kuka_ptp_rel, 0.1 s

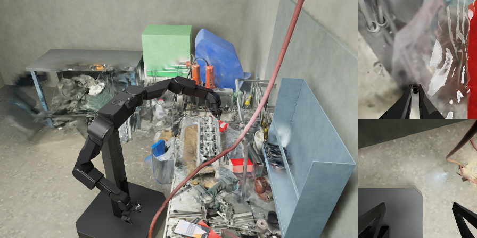R joints 25 8 -3 -87 -8 4 36, 314 -269 -327, 44 0 -90, 0 -100 0, 99. L joints 83 -58 -110 38 106 -40 -53, 635 539 21, 30 -26 -92, -28 -95 17, 9. Torso joints 28. Base. Camera 980 -1190 1214, -30 77 -56, 93 36 0

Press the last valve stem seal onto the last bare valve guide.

L: PTP_REL {A1 -0.10, A2 -0.10, A3 -0.01, A4 0.53, A5 0.03, A6 0.31, A7 -1.13}
L: GRIP(4.5)
